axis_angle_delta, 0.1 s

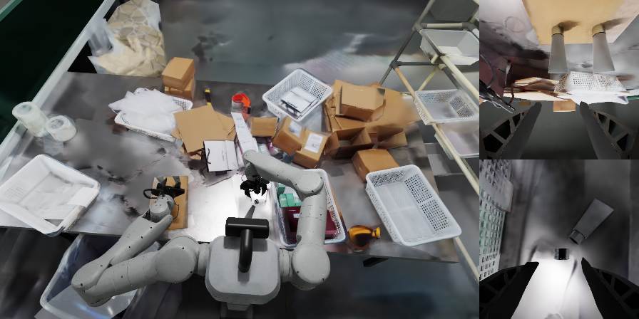R 411 -58 64, -21 -17 -96, -26 96 -11, 59. L 414 368 173, 89 9 -45, -10 99 0, 54. Camera -164 21 1305, 54 2 -84, 7 -100 2

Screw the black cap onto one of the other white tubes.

right position: -0.7 -0.4 -4.4; rotation: 0.01 0.20 0.98 2.6; gripper: 6.0
left rotation: 0.74 0.67 0.12 0.1; gripper: 5.4
